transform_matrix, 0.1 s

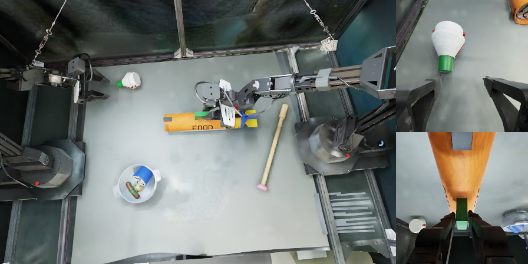R 128 -58 90, 2 68 -73, -100 4 1, 16. L 287 297 43, 3 -82 -58, -100 -8 6, 58. Camera -181 -17 835, 32 -1 -95, -9 -100 -1
right matrix: -0.031 -0.999 0.018 0.128 -0.729 0.035 0.683 -0.058 -0.683 0.008 -0.730 0.090; gripper: 0.016
left matrix: 0.093 -0.995 0.030 0.287 -0.574 -0.078 -0.815 0.297 0.814 0.058 -0.579 0.043; gripper: 0.058

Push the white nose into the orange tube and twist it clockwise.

right matrix: -0.030 -0.999 0.017 0.128 -0.729 0.033 0.683 -0.058 -0.683 0.008 -0.730 0.090; gripper: 0.000
left matrix: 0.053 -0.998 0.038 0.306 -0.532 -0.060 -0.845 0.297 0.845 0.025 -0.534 0.042
